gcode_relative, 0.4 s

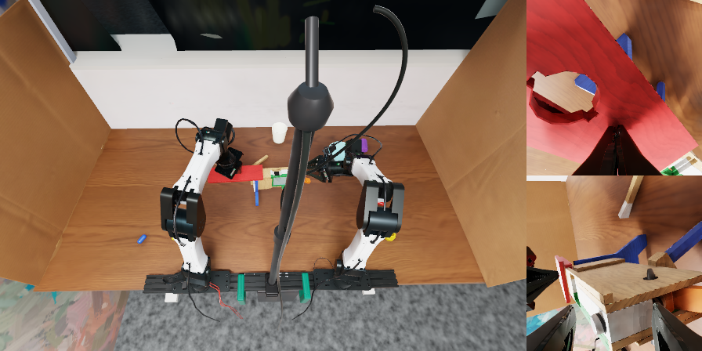R 380 -149 169, 27 87 -42, -11 -40 -91, 45. L 364 117 189, 15 -34 -93, 80 -51 32, 0. Camera -184 42 995, 55 -2 -84, -2 -100 1

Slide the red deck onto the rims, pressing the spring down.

T1 G91 G1 X-2.3 Y0.8 Z-6.3 A0.1 B0.2 C-1.8 S36.0
T2 G91 G1 X0.0 Y0.6 Z0.0 A0.0 B0.0 C0.0 S0.1
